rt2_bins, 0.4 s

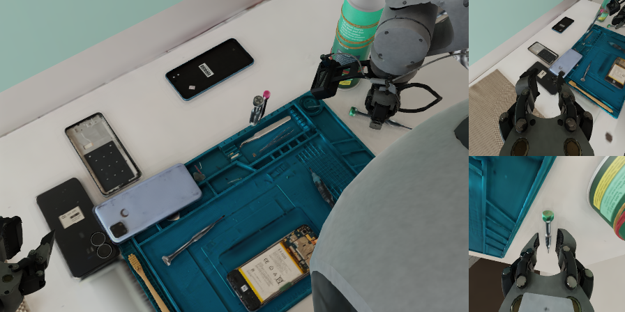R 324 -291 12, -4 -2 -100, 59 -81 -1, 33. L 399 302 159, 57 -70 -42, -77 -63 1, 34. Camera 29 236 858, 39 -28 -88, -58 -82 0

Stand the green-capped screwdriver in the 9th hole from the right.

0 128 128 128 128 129 128 255 128 128 128 128 128 128 183
